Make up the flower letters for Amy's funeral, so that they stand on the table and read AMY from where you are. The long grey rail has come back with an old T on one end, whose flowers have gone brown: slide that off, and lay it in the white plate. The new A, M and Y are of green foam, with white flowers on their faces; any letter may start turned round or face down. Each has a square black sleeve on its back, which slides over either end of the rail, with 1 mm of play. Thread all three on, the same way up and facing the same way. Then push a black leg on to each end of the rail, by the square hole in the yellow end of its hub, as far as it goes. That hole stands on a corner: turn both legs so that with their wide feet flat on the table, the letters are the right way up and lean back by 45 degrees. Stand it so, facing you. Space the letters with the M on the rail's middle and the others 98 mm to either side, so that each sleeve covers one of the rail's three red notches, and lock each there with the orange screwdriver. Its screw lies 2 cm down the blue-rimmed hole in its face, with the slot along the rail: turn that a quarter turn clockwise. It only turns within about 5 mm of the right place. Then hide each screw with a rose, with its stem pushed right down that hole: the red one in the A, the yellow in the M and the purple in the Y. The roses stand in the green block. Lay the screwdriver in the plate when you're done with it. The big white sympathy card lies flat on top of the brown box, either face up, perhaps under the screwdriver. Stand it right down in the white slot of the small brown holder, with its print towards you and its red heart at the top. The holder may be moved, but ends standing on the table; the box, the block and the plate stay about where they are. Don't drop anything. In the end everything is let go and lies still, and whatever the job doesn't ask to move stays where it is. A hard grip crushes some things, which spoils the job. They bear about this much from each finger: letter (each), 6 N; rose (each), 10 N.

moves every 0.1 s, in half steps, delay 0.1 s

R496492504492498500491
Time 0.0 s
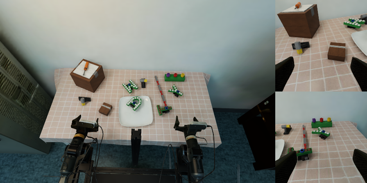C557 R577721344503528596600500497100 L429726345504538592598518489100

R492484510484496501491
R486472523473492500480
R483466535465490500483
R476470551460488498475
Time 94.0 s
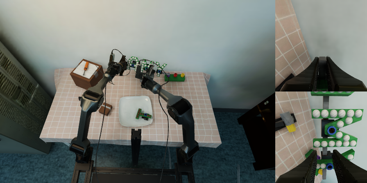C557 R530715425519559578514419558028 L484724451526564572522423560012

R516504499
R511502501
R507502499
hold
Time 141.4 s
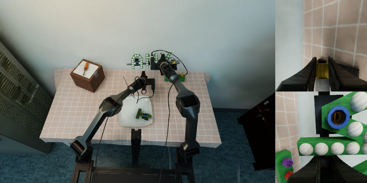C557 R547711447497559581493419559012 L521750439523566572501574432019

hold
hold
hold
hold
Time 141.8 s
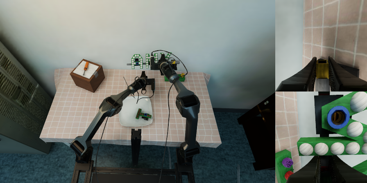C557 R547711447497559581493419559012 L520750439522566572501574432019

L497490497
L497476497
L488472487
L480468478501498501490
L469462460
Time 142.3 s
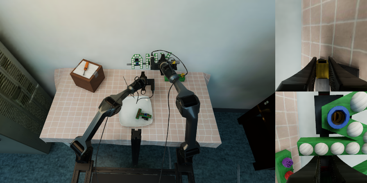C557 R547711447497559581493419559012 L516750435519569570500571430019

L467456449507500496490
L457450444509502495490
L454446444509506495490
L433434469511508501490
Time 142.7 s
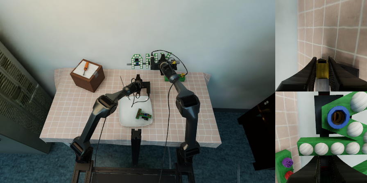C557 R547711447497559581493419559012 L506746425518569571500572430019

L410426493513506505490
L385416516515504511490
L370412524516502515490
L379402537519502521490
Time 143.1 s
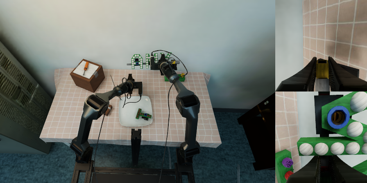C557 R547711447497559581493419559012 L489737425514567573496574433019

L392394550520502522490
L416380566520500525490
L433368578520500528490
L473374571516500523490
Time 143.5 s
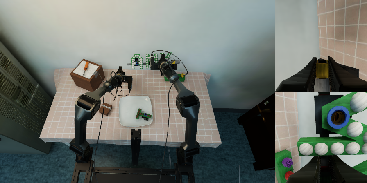C557 R547711447497559581493419559012 L473721434505561579485579440019

L506394557512502519490
L535440533504502513490
L555474515501502507490
L548490505
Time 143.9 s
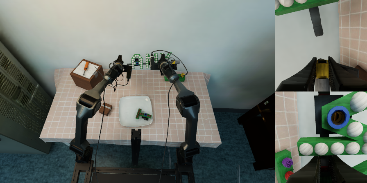C557 R547711447497559581493419559012 L474708442499558582479580444019

L531492501
L514486503
L505482506
L505482506
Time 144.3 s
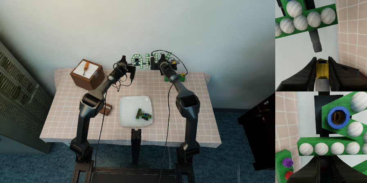C557 R547711447497559581493419559012 L478710441500559581478579443019

L505484506
L504486504
L503492503
hold
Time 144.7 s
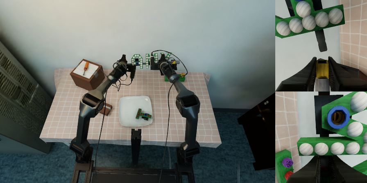C557 R547711447497559581493419559012 L478707442500557582479580444019

hold
hold
hold
hold
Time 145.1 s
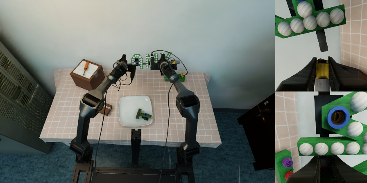C557 R547711447497559581493419559012 L478708442500557582478580444019

hold
L508502500
L516504499499498499490
L517504501
L516502499
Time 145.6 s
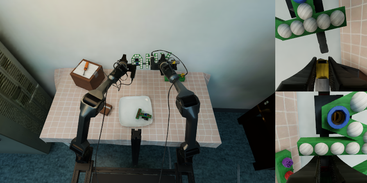C557 R547711447497559581493419559012 L480708442500558582478580444018

L516500499
L517498501
L516500499
L516500499
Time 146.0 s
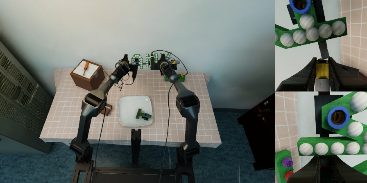C557 R547711447497559581493419559012 L481708443499558581478579443018

L514502498
L513502499
L513506499
L514510501
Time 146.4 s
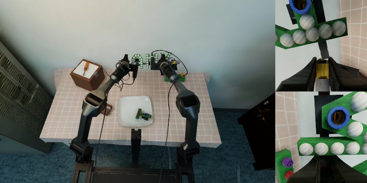C557 R547711447497559581493420559012 L481708443498558581478579443018

L514514501
L514518501
L515512502502504490490
L515508502504506483490
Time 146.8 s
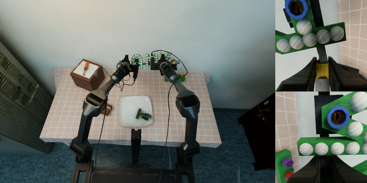C557 R547711447497559580493420559012 L482710443499558581479579443018

L518502502504508472490
R497496500 L521496500505508461490
R494494500 L521490500505508455490
R494494500 L523486498506508456490
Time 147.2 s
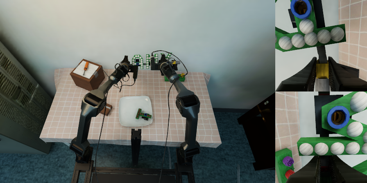C557 R548712447498560580492420560012 L484712443510557582489582444018

R494494500 L518486499506508468490
R494494500 L516486499505506482490
R494496500 L513488499505504490490
R494496500 L513488499505502493490
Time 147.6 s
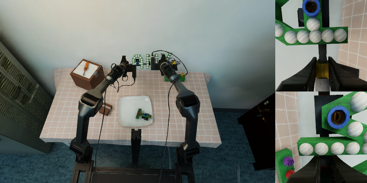C557 R548712447498560580493420560012 L485711443518555582497583445018

R494496500 L513488499505502493490
R494496500 L511488498505502493490
R496496498 L510490499503502494490
L509492498
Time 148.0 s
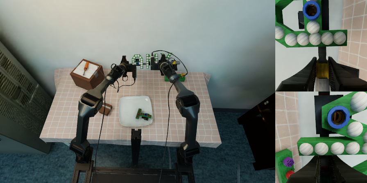C557 R547711447497559580493420559012 L486711443519554582498584446018

L504494499
L504496499
L504496499
hold
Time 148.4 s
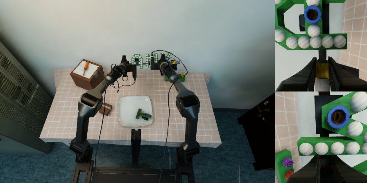C557 R547711447497559581493419559012 L486710443520553582499584446018

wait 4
R501504501
R501504501
R497504500 L506498500503498497490
R493502501500498500490 L514498501
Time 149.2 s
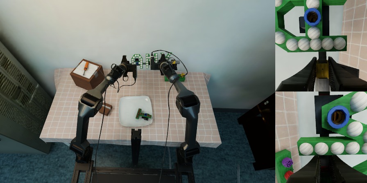C557 R547711447497559581493419559012 L487710443520553582500584446018

R489502499 L523496498
R485502498 L528496498504498502490
R482504498500496500490 L533494497503498497490
R482504498 L531496499503498492490
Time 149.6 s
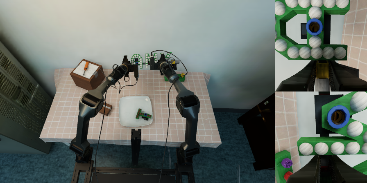C557 R546710447496558581493419558012 L488710443518552584502585447018

R479504498 L533494497503508492490
R479504498 L534494499505514490490
R479504498 L533494497504518499490
R476504497 L530494497504518504490
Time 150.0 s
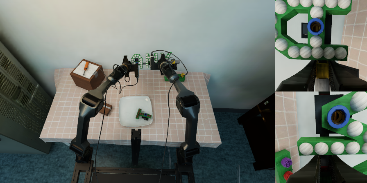C557 R547710447497558581493419558012 L489710443521552583504584446018

R475504496 L530494497505512509490
R476504497 L530492497505506512490
R476504497 L530492497504500504490
R479502498 L531494496504498499490
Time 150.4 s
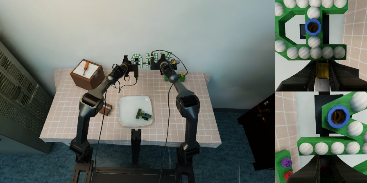C557 R546710447497558581494419558012 L488709443519553583500584446018

R492504500 L527498497
R503504500 L521502500503504494490
R510504502499500499490 L516504499500506497490
R515506502 L510504502501504499490
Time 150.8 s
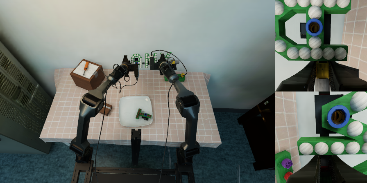C557 R546710447496558581493419558012 L488710443518553583502584446018

R515504502 L511502503
R515504502 L511500503
R515504502 L513500502
R515504502 L513500502
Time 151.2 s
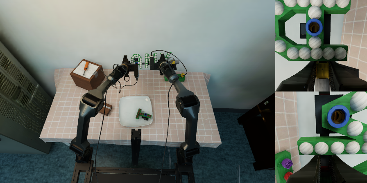C557 R546710447496559581493419558012 L488710443518553583502584446018

R515504502 L511500503
R515504502 L511500503
R513504502 L511500503
R511502501 L510502502
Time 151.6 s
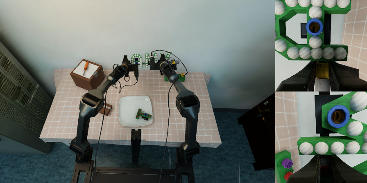C557 R546710447496559581493419558012 L489710443519552583502584446018

R508502500 L506502500
R506502500 L504502499
hold
hold
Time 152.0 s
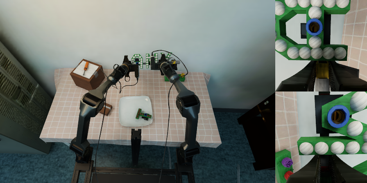C557 R547711447496559581493419558012 L489710443519552583502585447018

hold
L500500500500500500514
L500500500500500500514
L500500500500500500511
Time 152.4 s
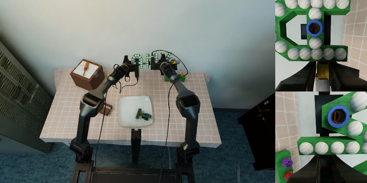C557 R545711447495559581491419558012 L492709443521551583501585448030

R513500502 L486504502
R521500502499506501490 L479504503497496503500
R520500504499506501490 L480504505497496503500
R515500502499506501490 L483504502
R515500502 L483504502
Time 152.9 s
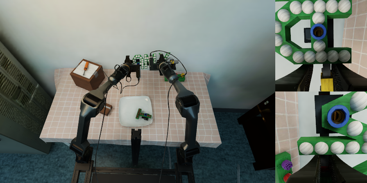C557 R544711446495559581491419558012 L492709443522550584501585448031

R514500501 L489504502
R510500502 L497504500
R506500500 L506504500
L510506499
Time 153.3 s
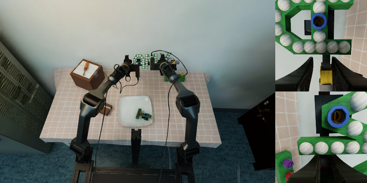C557 R546711446496559580493420559012 L491709444520551584501585448031

L514508498
L516508499
L514508498
L513508496
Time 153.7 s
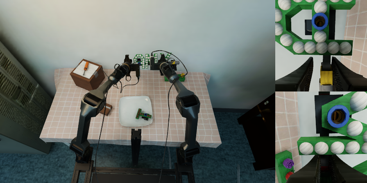C557 R546711446496559580493419559012 L491709444520551584501585448031

L510506496
L510506496
L510506496
L510506496
L507506496
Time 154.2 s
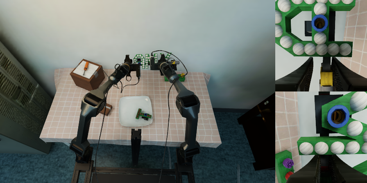C557 R546711446496559581493419559012 L492709444520551584501585448031

L503506497
L501504499
L500504500
hold
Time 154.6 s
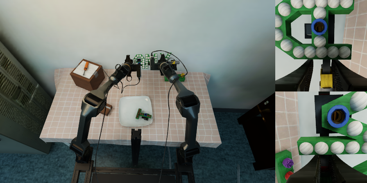C557 R546711446496559581493419559012 L493709444520551583501585447031

hold
hold
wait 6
L495490483
L490478466
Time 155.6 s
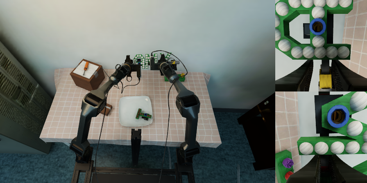C557 R546711446496559581493419559012 L493710443520552583501585447031

L485466446
L483452434
L483450434
L486456440
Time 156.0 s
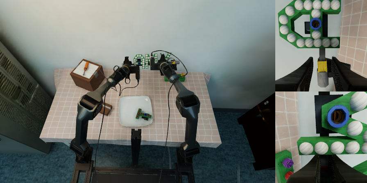C557 R546711446496559581493419559012 L490703433520552583501585447031

L490472463
L494488481
L495498491
L496500493
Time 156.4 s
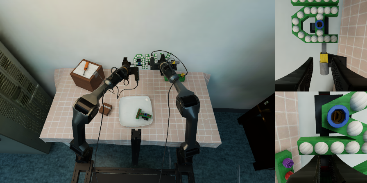C557 R546711446496559581493419559012 L489700430520551583501585447031

L495498494
L496498496
L497498497
hold
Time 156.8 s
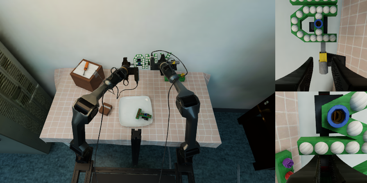C557 R546711446496559581493419559012 L489700429520551583501585447031

hold
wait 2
R502510490499502499490
R504522478496504498490
R508540458493506498490
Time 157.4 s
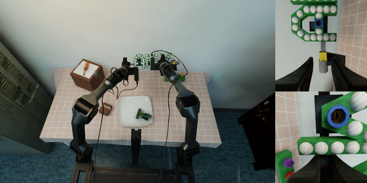C557 R548714444499561579494421561012 L489700429520551583501585447031

R504548445493506498490
R499548436494506500490
R494546435496504501490
R493540442496502501490
